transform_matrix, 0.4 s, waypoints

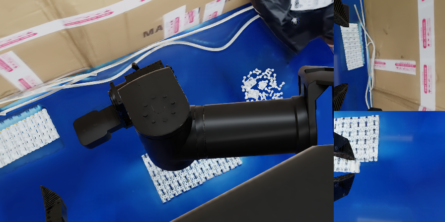R 267 -24 19, -19 0 -98, 98 1 -19, 27. L 271 230 196, 81 -10 -57, -12 -99 0, 95. Camera 154 16 963, 16 -8 -98, -42 -91 0
right matrix: -0.008 0.981 -0.193 0.267 1.000 0.008 -0.005 -0.024 -0.003 -0.193 -0.981 0.019; gripper: 0.027
left matrix: 0.570 -0.125 0.812 0.271 -0.070 -0.992 -0.103 0.230 0.818 0.002 -0.575 0.196; gripper: 0.095

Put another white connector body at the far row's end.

right matrix: -0.008 0.982 -0.188 0.268 1.000 0.007 -0.004 -0.024 -0.003 -0.188 -0.982 0.020
